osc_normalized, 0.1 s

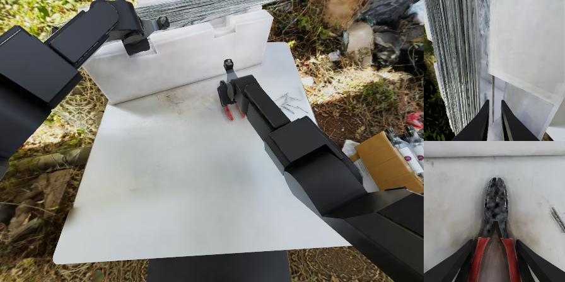R 716 -40 15, 55 15 -82, 30 -95 3, 52. L 790 265 187, 67 25 -70, -63 -31 -71, 15. Base. Camera 219 25 546, 50 0 -87, 0 -100 0

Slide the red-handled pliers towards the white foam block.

[0.000, 0.003, -0.002, 0.000, 0.000, 0.000, 0.77, 0.000, 0.000, 0.000, 0.000, 0.000, 0.000, 0.71, 0.000, 0.000, 0.000]
